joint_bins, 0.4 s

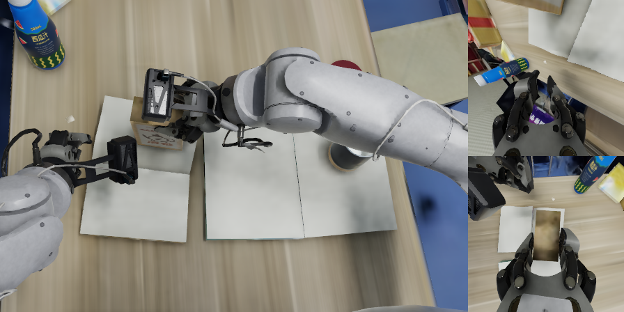R joints -16 -78 4 -75 -33 -16 35, 456 166 187, 19 71 -68, 98 -15 12, 48. L joints 26 -15 4 -113 84 -7 -30, 431 316 132, 65 -12 -75, -75 2 -66, 13. Camera 168 184 859, 29 -18 -94, -12 -98 15

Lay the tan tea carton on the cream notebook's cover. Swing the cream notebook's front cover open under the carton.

126 127 127 130 126 128 125 23 120 141 119 135 106 121 139 56
